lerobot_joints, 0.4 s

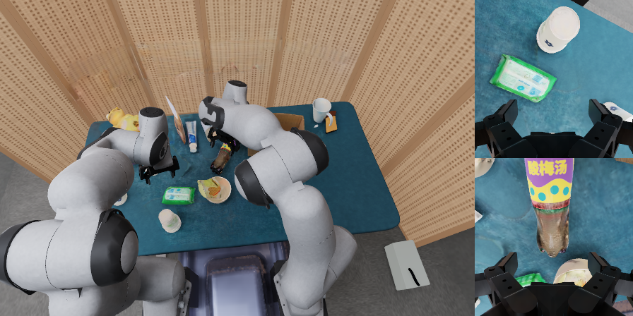R joints 40 26 -21 -108 32 118 -14, 523 17 126, -27 25 -93, -52 -85 -7, 85. L joints -6 -14 2 -148 10 121 102, 370 256 188, -21 16 -97, -36 90 23, 85. Camera -99 -30 1120, 50 -2 -86, -6 -100 -2
{"right_j1.pos": 39.9, "right_j2.pos": 26.5, "right_j3.pos": -21.1, "right_j4.pos": -108.2, "right_j5.pos": 32.4, "right_j6.pos": 118.0, "right_j7.pos": -13.6, "right_grip.pos": 100, "left_j1.pos": -5.6, "left_j2.pos": -13.6, "left_j3.pos": 2.3, "left_j4.pos": -147.9, "left_j5.pos": 10.2, "left_j6.pos": 121.2, "left_j7.pos": 102.3, "left_grip.pos": 100}

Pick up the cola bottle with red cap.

{"right_j1.pos": 39.8, "right_j2.pos": 34.0, "right_j3.pos": -22.7, "right_j4.pos": -96.6, "right_j5.pos": 26.1, "right_j6.pos": 115.6, "right_j7.pos": -10.2, "right_grip.pos": 100, "left_j1.pos": -1.3, "left_j2.pos": -14.8, "left_j3.pos": 2.5, "left_j4.pos": -147.9, "left_j5.pos": 0.9, "left_j6.pos": 127.4, "left_j7.pos": 68.3, "left_grip.pos": 99}
